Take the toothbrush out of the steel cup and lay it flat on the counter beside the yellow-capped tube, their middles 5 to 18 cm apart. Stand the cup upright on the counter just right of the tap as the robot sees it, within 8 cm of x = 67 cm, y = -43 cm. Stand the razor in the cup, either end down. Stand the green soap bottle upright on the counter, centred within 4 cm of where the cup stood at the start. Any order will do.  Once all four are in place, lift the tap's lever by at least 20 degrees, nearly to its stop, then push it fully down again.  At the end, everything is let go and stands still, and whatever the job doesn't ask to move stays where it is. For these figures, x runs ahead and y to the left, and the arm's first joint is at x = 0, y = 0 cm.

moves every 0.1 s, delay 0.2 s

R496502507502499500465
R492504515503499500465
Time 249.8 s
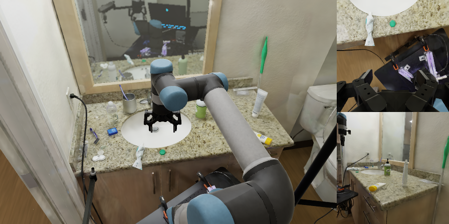C540 R494675425500600497600500500084

R483509531507497499466
R478513542509496499481
R471516554513494499495
R468518559514493499500
R466520561515493499500
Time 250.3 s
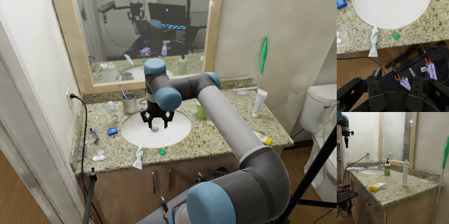C540 R487678440500600509600499505050

R466521561514493499500
R467520561514493499500
R466520561514493498500
R466519561515493498500
R466519561515493499500
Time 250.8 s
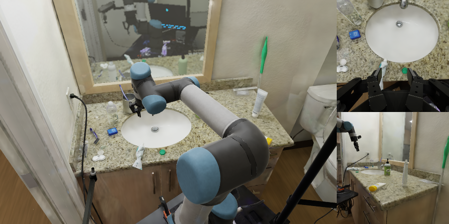C540 R471686469499594533599495515050

R466519562515493499500
R466519562515493499500
R466518562515493498500
R466518561515493499500
R465518562515493499500
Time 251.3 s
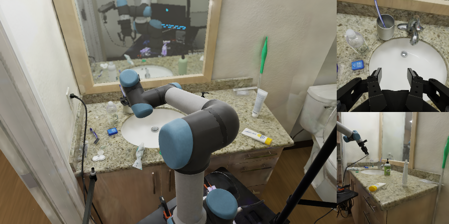C540 R456694498496583555597489523050

R465519561515493499500
R465519562515493498500
R465519561514493498500
R468518557513494499500
R470517552512494499500
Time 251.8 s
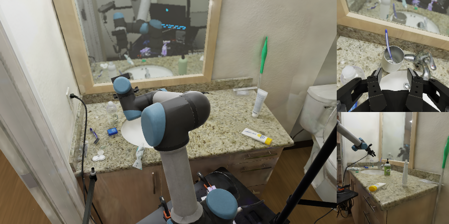C540 R440701527491568573593481530050

R478514537509496499500
R484511527506497499500
R493506511
R497504505
R500503499
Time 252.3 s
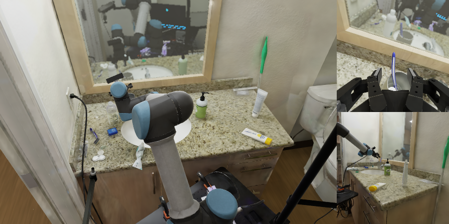C540 R431705544486557581591476533050

R500503499
R500503499
R500503499
R500502499
R500502499
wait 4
R498505507
R497509514
R496511518
R497509518
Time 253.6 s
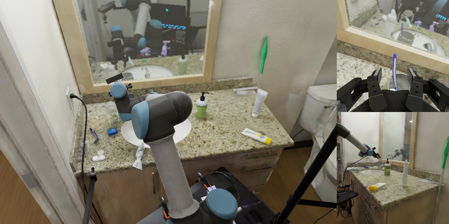C540 R430707545486557581591475533050

R498507515
R499505512
R500502507
R501500505
R502498503500501501460
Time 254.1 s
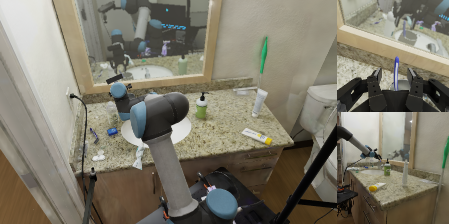C540 R429711551486558581591475533050

R502498503500501501460
R501498503500501501460
R501498502500500500466
R500499501500500500480
R500500501500500500491
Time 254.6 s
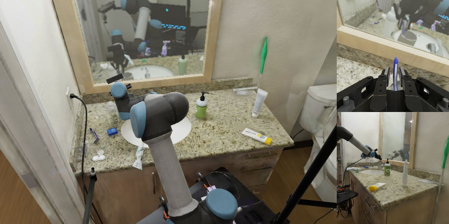C540 R429711551486558581592476532009

R500491501500500500491
R500482500500500500491
R500461500
R500445500
R500434500
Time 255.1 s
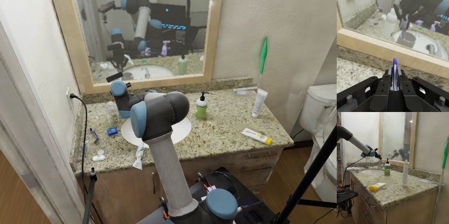C540 R429704552487558580591476533008

R500433500
R500447500
R500460499
R501479499
R501487499
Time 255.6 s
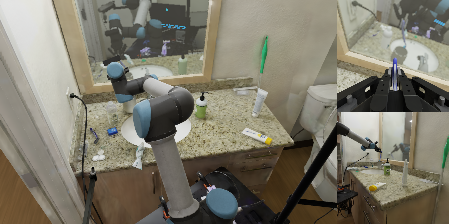C540 R429683552487558580591476533008

R500494499
R500494499
R500494499
R500496499
R500497500
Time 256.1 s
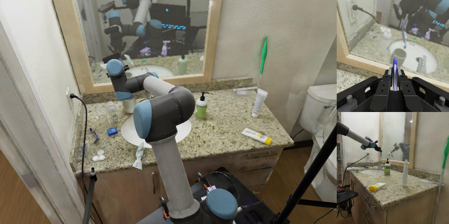C540 R429680552487558580591476533008

hold
hold
hold
hold
R505501493497499499491
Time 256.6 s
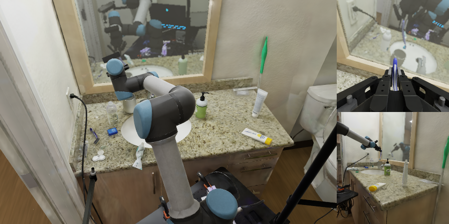C540 R429680552486558581591476532008

R511501487494497497491
R525501473488494493491
R534502465484492490491
R546504456479490488491
R550505455478490488491
R557507455477490488491
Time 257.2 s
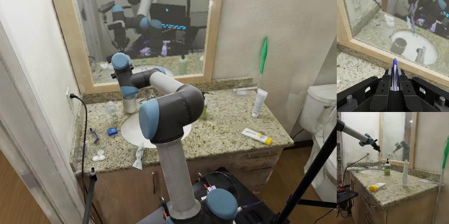C540 R440680540487573567585474546008

R559509457478490488491
R562512460479490488491
R564513463480490489491
R567515468481491490491
R569517471482492491491
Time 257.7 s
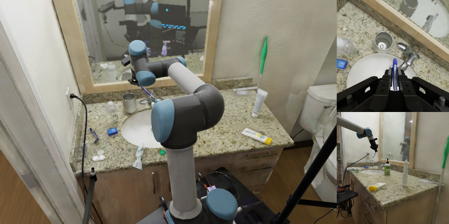C540 R467683520494593536571478567008

R570519476484493491491
R571520479486494492491
R572521484488495493491
R573522486489495494491
R574524491490496495491
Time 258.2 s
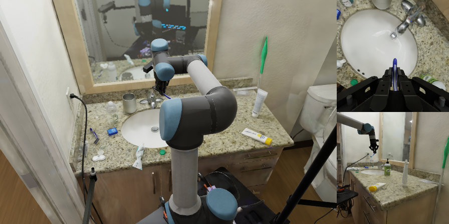C540 R503691509505599511560488579008

R574525494491496496491
R573526498493497497491
R572527500494497497491
R572528503495498497491
R571530506496499498491
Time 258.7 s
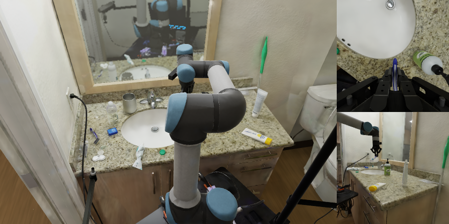C540 R533700508510599501555493583008

R571530507496499498491
R571531508496499499491
R572531507496499498491
R572531508497499499491
R571530508497499499491
